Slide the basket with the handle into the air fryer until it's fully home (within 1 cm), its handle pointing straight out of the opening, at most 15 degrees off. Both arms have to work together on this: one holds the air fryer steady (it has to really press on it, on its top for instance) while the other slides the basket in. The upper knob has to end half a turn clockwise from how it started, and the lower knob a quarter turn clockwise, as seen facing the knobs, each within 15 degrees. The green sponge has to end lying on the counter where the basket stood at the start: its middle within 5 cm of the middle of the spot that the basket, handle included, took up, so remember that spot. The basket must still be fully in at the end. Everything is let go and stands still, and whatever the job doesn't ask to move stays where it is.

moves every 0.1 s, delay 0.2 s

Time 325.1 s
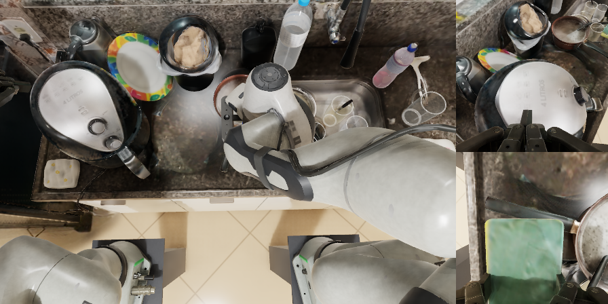C573 R513705320499600499497501600070e560568238 L383645334547582534559500419001e380585193

R459503513
R457503514
R452502515
R460502513
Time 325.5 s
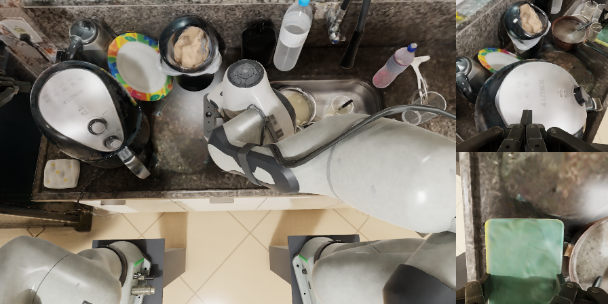C573 R502705322499600499497501600070e558569245 L383645334547582534559500419001e380585193

R458503513
R456503514
R450503515
R459502512
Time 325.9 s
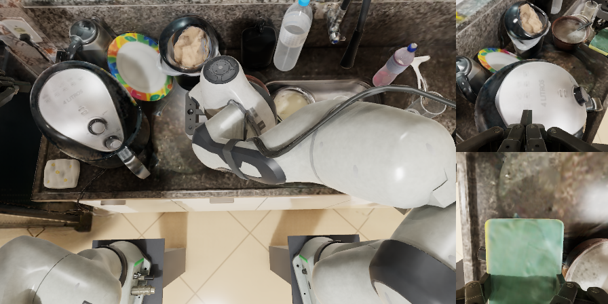C573 R491705324499600499497501600070e555570252 L383645334547582534559500419001e380585193

R457507513
R456511514
R451514515
R460512512
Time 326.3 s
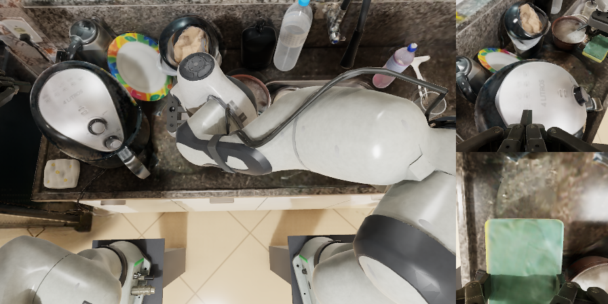C573 R480705326500600499497501600070e552573259 L383645334547582534559500419001e380585193

R464522511
R469531511
R469539512
R471547511
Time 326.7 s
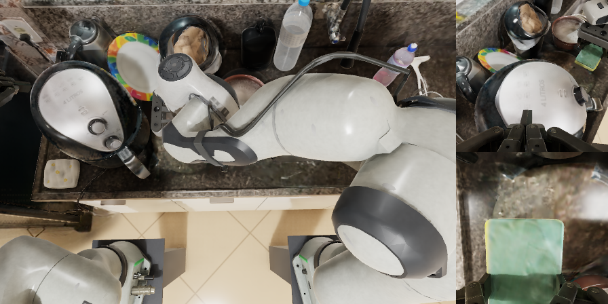C573 R470710327500600498497502600070e548578267 L383645334547582534559500419001e380585193

R473552512502502501490
R477553512502502502490
R481541511502502502490
R483535510503502502490
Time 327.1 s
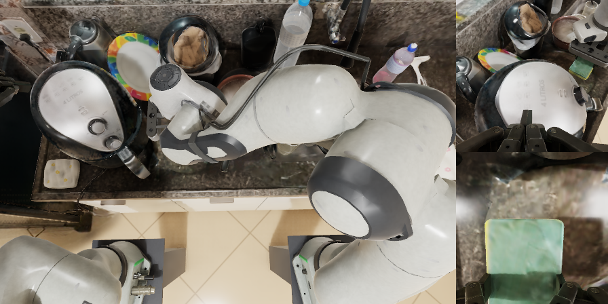C573 R466723327502600498496502600070e543584276 L383645334547582534559500419001e380585193

R484528510503502502490
R484525509503503502490
R485523508503503502490
R486518508503503502490
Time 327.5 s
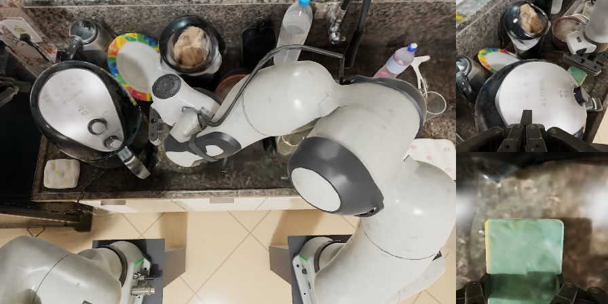C573 R465732328502600497496503600070e540590282 L383645334547582534559500419001e380585193

R487516508503502502490
R488514507503502502490
R488513507503502503490
R489514507503502503490
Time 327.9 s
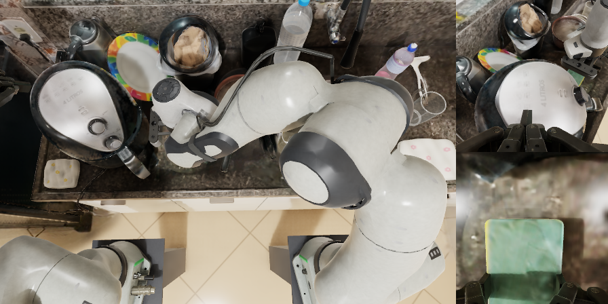C573 R464737328502600497496503600070e538592284 L383645334547582534559500419001e380585193

R489514506503502502490
R489515506503503502490
R488512506503503502490
R488509506503502502490
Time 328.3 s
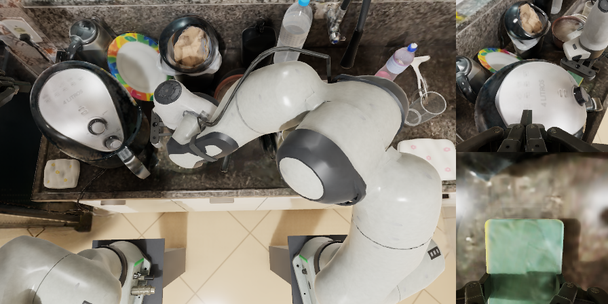C573 R464739329502600497496503600070e538594285 L383645334547582534559500419001e380585193

R488506506503502502490
R489504506503502503490
R489504506503502503490
R490504505503502502490
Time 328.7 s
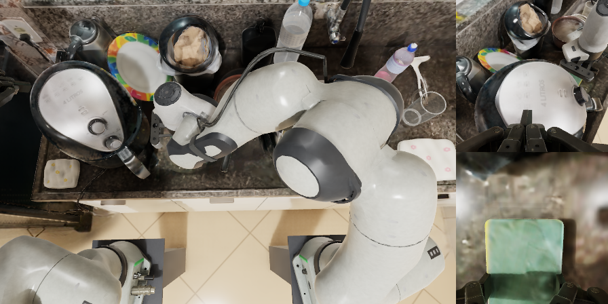C573 R464741329502600497496503600070e537595286 L383645334547582534559500419001e380585193

R492504504502502502490
R493503502
R495502501
R497500500
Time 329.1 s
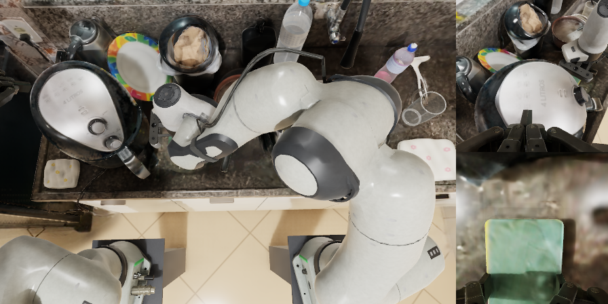C573 R462742330501600500498500600070e537596287 L383645334547582534559500419001e380585193

hold
hold
hold
hold
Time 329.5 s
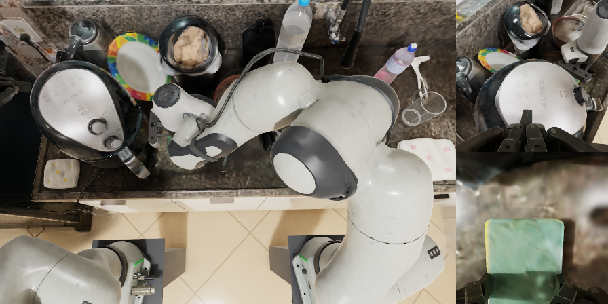C573 R461742330500600500498500600070e536596287 L383645334547582534559500419001e380585193

hold
hold
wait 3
R502500500500500500518
R502500500500500500518
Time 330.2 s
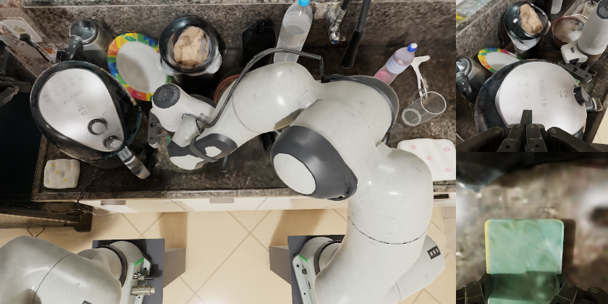C573 R461742330500600500498500600070e536596287 L383645334547582534559500419001e380585193

R502500500500500500519
R502500499500500500515
hold
hold
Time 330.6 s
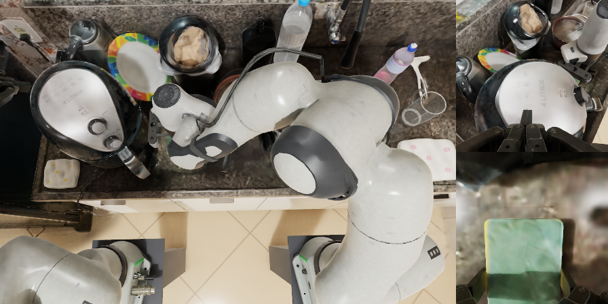C573 R461742330500600500498500600088e537596287 L383645334547582534559500419001e380585193

hold
hold
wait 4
R500487500
R500474500
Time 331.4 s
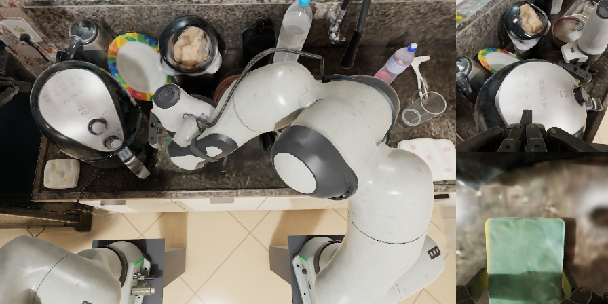C573 R461742330500600499498501600088e537596287 L383645334547582534559500419001e380585193

R502460501
R506449501
R514439498
R519432495
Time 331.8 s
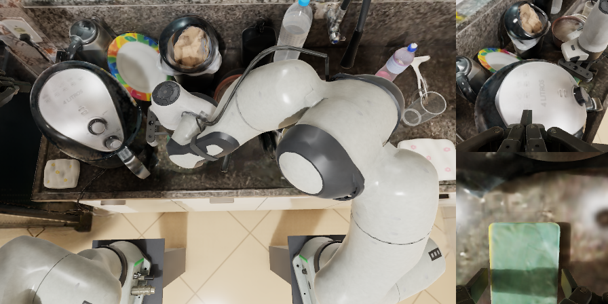C573 R459736331498600500498499600088e540593285 L383645334547582534559500419001e380585193

R522429493
R524428492498498498500
R519447492498498498500
R514467492
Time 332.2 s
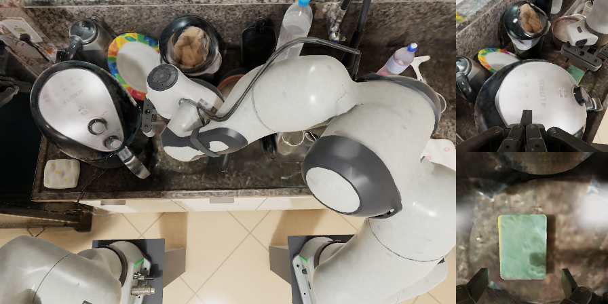C573 R462717332499600501500499600088e545585278 L383645334547582534559500419001e380585193

R508485491
R504496490497498500500
R503498492497498500500
R502496495
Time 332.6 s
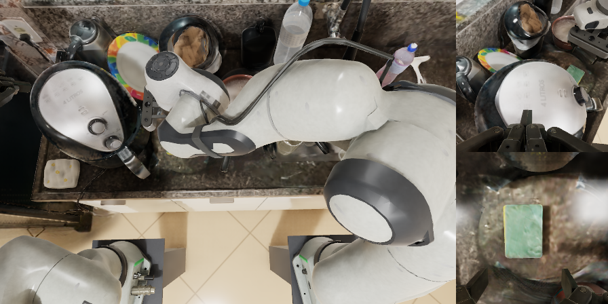C573 R466710331500600502500498600088e548580273 L383645334547582534559500419001e380585193

R501495498
R501494500
R501495501
R501497501
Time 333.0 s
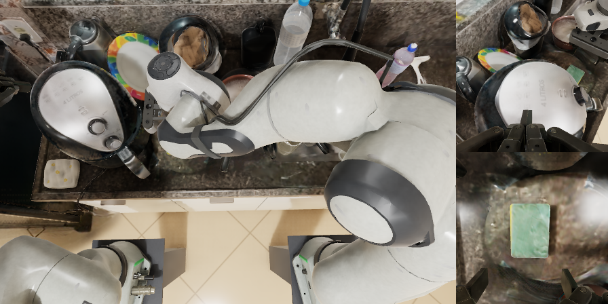C573 R466710330500600500498500600088e548580272 L383645334547582534559500419001e380585193

hold
hold
hold
hold
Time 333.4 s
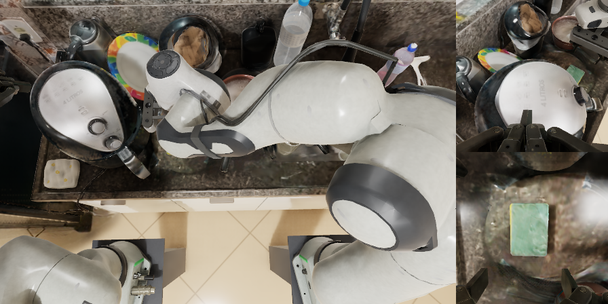C573 R466709330500600500498500600088e549579271 L383645334547582534559500419001e380585193

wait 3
R498501500
R498500500
R498500501
hold
hold
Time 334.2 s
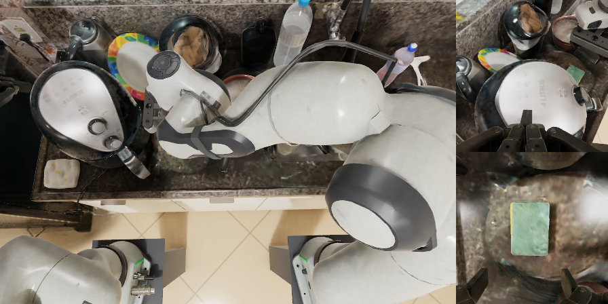C573 R466709330500600500498500600088e548579271 L383645334547582534559500419001e380585193

hold
L500500500500500500540
L500500500500500500540
L500500500500500500540
L500500500500500500540
